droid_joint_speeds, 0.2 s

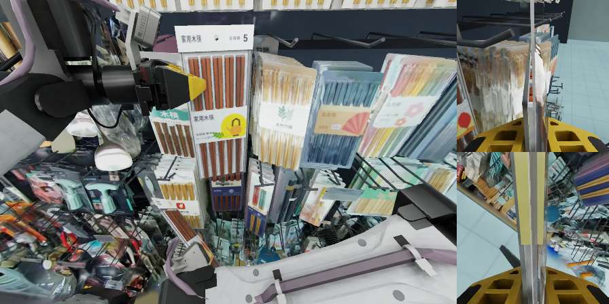R joints 97 85 62 -76 32 58, 59 -4 924, 53 -6 -84, 55 -73 40, 9. L joints -10 67 85 -24 66 3, 244 33 1276, 25 -97 -5, -97 -26 4, 9. Camera -62 -26 1365, 79 3 -61, 2 -100 -1

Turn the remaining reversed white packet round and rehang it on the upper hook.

[0.00, 0.00, 0.00, 0.00, 0.00, 0.00, 1.00, 0.00, 0.00, 0.00, 0.01, -0.12, 0.00, 1.00]
